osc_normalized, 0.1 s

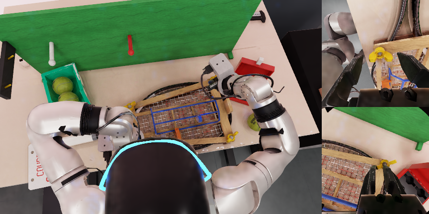R 330 -213 75, 52 19 -84, 41 -91 5, 15. L 149 67 72, 1 0 -100, 100 -6 1, 72. Camera 59 -4 692, 31 -4 -95, -11 -99 0

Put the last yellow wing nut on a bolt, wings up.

[0.007, 0.003, 0.001, -0.005, -0.001, -0.094, 1.00, -0.004, 0.003, -0.001, 0.002, 0.008, 0.050, -0.75]
